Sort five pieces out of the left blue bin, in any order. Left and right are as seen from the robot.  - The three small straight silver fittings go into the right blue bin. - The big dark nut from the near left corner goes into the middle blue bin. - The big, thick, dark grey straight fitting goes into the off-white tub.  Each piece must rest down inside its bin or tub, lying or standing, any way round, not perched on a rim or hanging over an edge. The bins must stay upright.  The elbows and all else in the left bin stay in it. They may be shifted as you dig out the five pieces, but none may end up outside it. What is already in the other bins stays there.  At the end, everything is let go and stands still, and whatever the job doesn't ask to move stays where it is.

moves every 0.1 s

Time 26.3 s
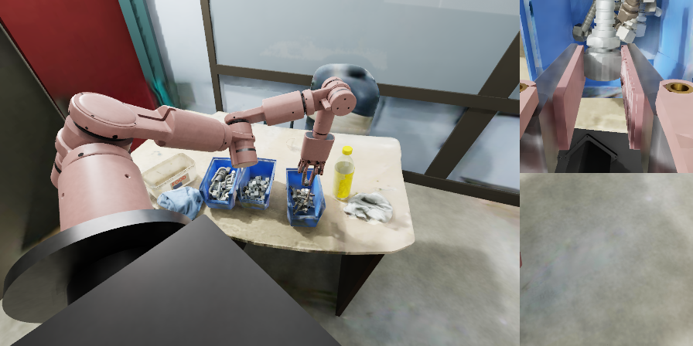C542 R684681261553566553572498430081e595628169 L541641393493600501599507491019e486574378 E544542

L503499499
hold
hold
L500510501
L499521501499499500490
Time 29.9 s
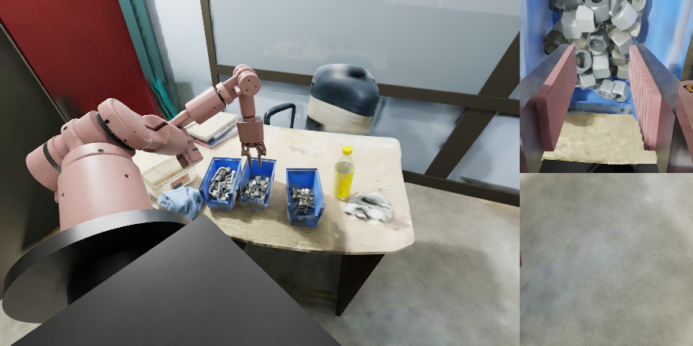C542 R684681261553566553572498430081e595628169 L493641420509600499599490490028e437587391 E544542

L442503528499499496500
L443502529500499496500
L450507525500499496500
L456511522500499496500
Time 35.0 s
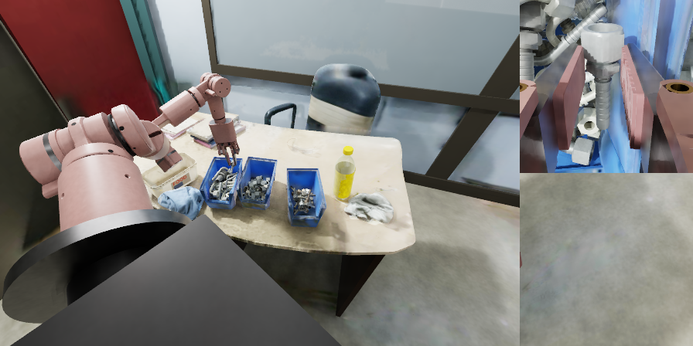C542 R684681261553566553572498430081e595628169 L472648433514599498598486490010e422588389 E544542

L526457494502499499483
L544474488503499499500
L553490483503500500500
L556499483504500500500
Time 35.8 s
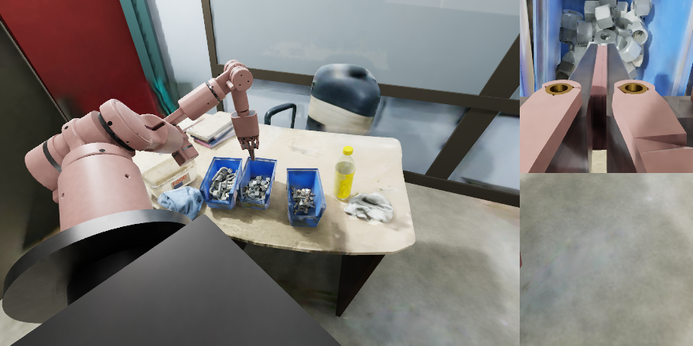C542 R684681260553566553572498430081e595628168 L494639426514599503599486491000e435585392 E544542

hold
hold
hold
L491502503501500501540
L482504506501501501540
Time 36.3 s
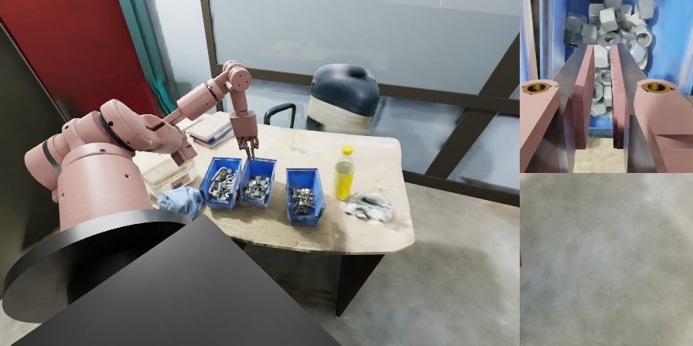C542 R684681260553566553572498430081e595628168 L491639427513599504599487491018e432586392 E544542

L470507509502502502531
L460509512503501503512
L460509511503501503500
L462508510503502503500
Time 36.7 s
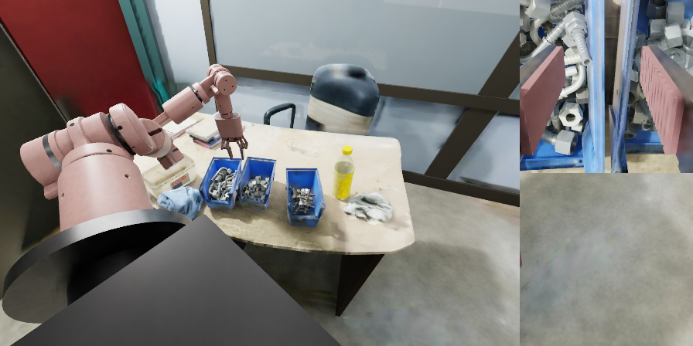C542 R684681260553566553572498430081e595628168 L476643432510599508599491487039e423587389 E544542

L473506507
L481505505501500501500
L491502503
L498501500
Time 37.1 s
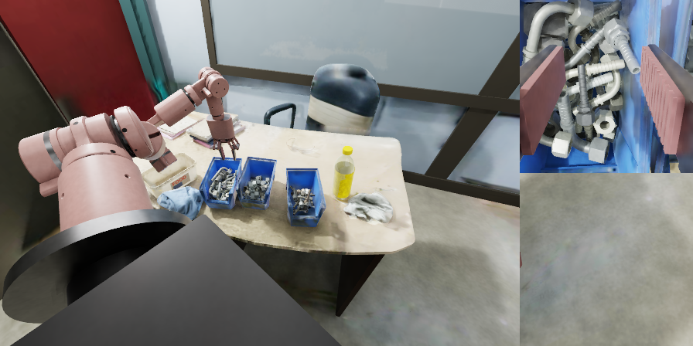C542 R684681260553566553572498430081e595628168 L469644434509599509599493487039e418588388 E544542

L500500500
hold
L500500499502505502483
L500501498503510503483
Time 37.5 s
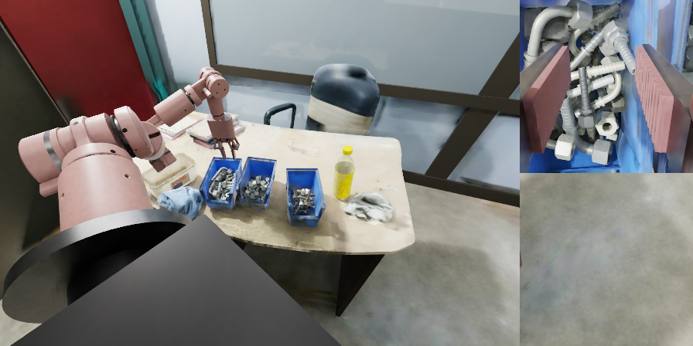C542 R684681260553566553572498430081e595628168 L469644434508599511598494484034e418588388 E544542

L500503497505516504489
L500503496508521505500
L499503494509525507500
L499504493509527508500
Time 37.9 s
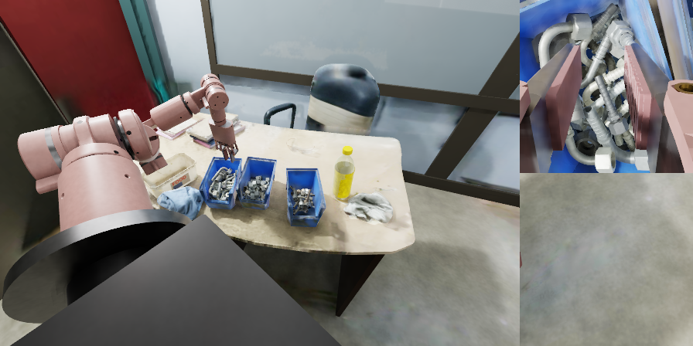C542 R684681260553566553572498430081e595628168 L469645432505598521586507449022e413588386 E544542

L500504493509527507500
L500504494510527507500
L499505493510527507500
L499505493509528508500
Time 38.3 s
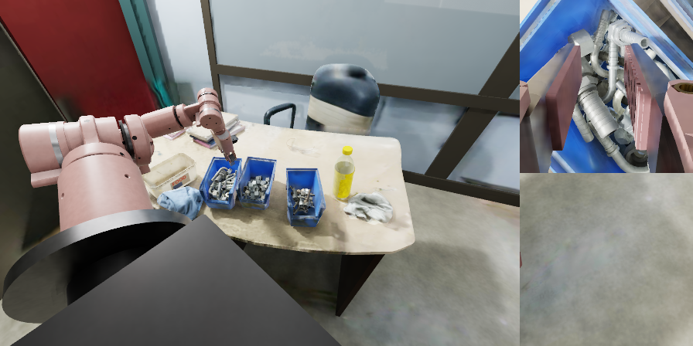C542 R684681260553566553572498430081e595628168 L470646431507594533561522424022e406587384 E544542

L499504493509528508500
L500504493510528507500
L499505493509527507500
L498505493509527508500
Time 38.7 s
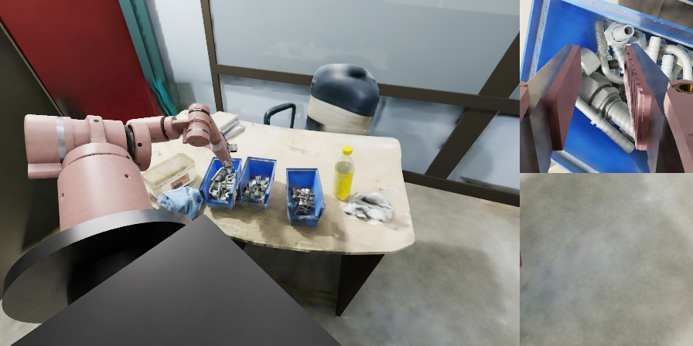C542 R684681261553566553572498430081e595628168 L471648428514589544514542410022e397585379 E544542

L499505496509524507500
L499506496507521506500
L499509499504512504500
L500512502501504501500
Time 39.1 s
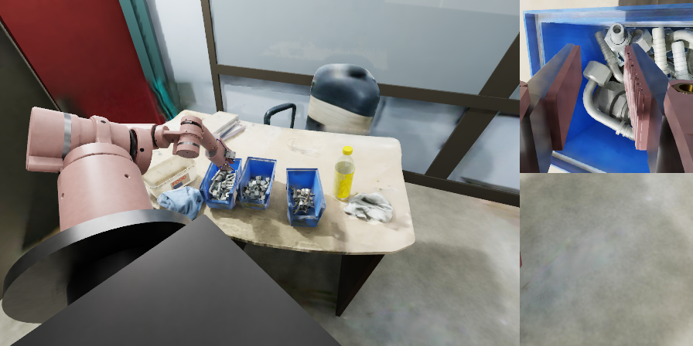C542 R684681261553566553572498430081e595628168 L471650428520585548489551415022e391584376 E544542

L501508501
hold
hold
hold
L501504501
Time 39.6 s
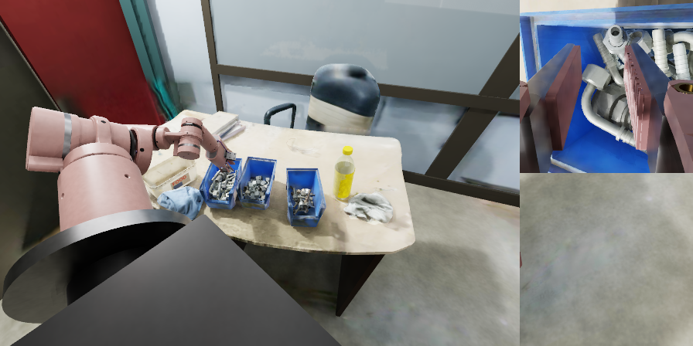C542 R684681261553566553572498430081e595628168 L471651428520585548488551415022e391584375 E544542

L501507501499500500500
L501508501
L501509502499499500500
L501509501498499500500
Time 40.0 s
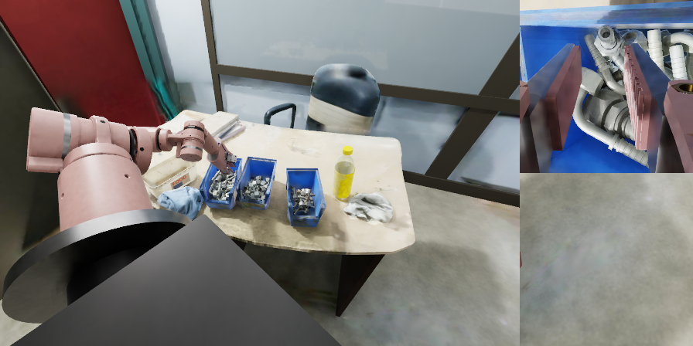C542 R684681261553566553572498430081e595628168 L472655429520586547488549414022e392585376 E544542

L502508501
L502508502
L501508503
L501507504
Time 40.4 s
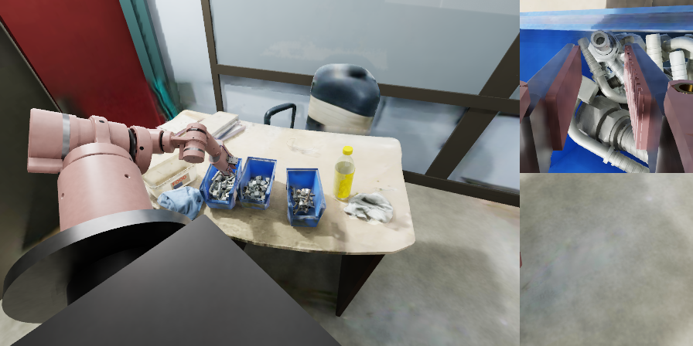C542 R684681261553566553572498430081e595628168 L472659430520587546489549413022e393586376 E544542

L502507504
L502506503
L501505502
L501504502
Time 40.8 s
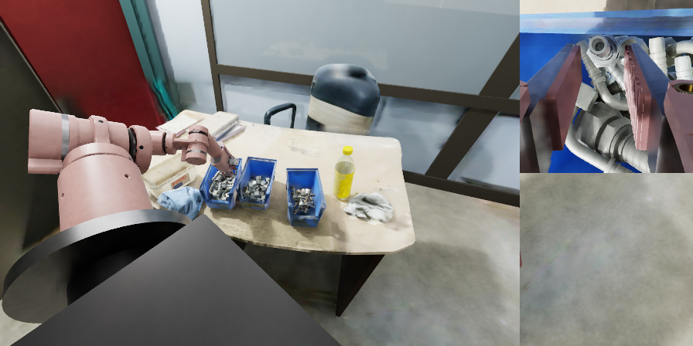C542 R684681261553566553572498430081e595628168 L473661431520587546489548413022e393587376 E544542

L501503502
L501503502
L501503501
hold
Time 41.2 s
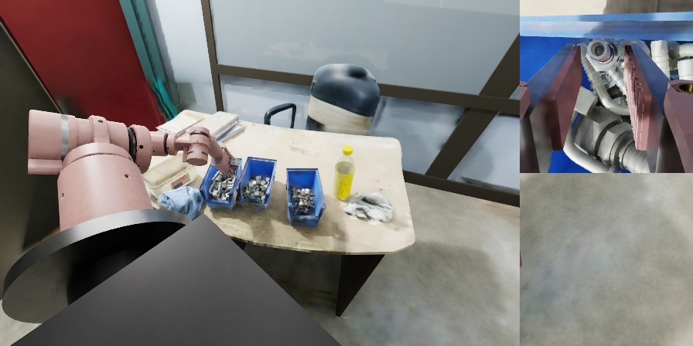C542 R684681261553566553572498430081e595628168 L473662432520587546489548413022e394588376 E544542

hold
hold
hold
L500500500499500500478
L500500500499500500478
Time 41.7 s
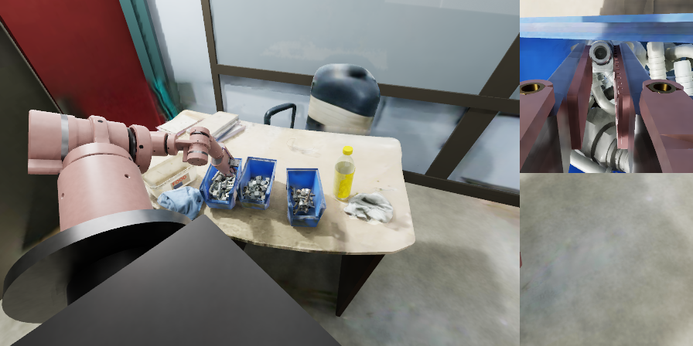C542 R684681261553566553572498430081e595628168 L473663432520587545489548413010e394588376 E544542

L500499501500500501490
L500500500500500500493
L500500500500500500493
L499500499500500500493
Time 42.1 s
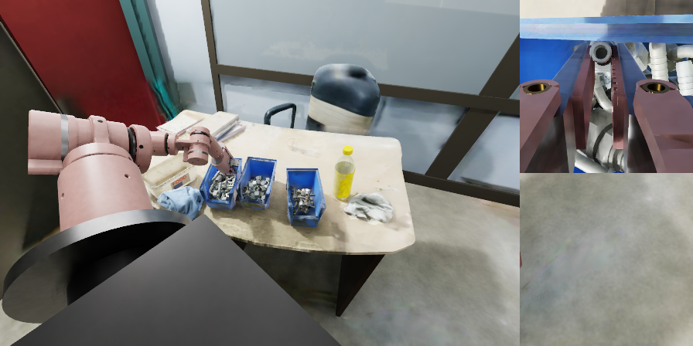C542 R684681261553566553572498430081e595628168 L473663432520587545488548413008e394588376 E544542

hold
hold
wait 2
L498491496
L496481491
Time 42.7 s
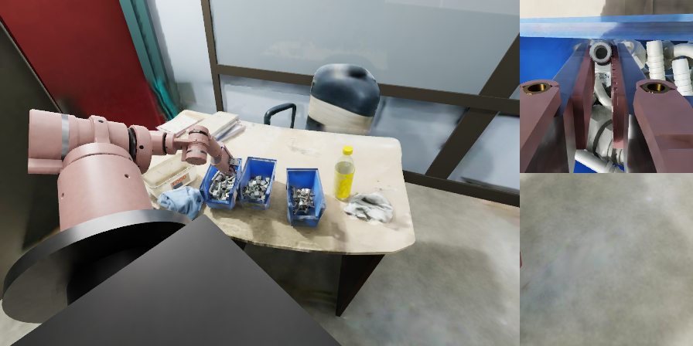C542 R684681261553566553572498430081e595628168 L473660430520587545488548413008e393587376 E544542

L496474489
L496469490
L498458495
L500449500
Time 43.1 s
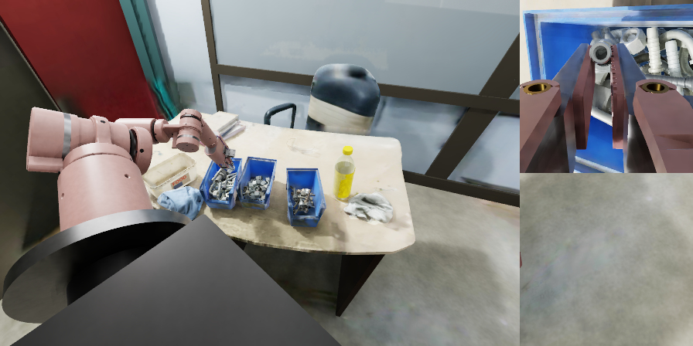C542 R684681261553566553572498430081e595628168 L471645427520587545489547413008e392580379 E544542

L515450495
L528455489501501499493
L543475482502502497493
L553495477503501496493
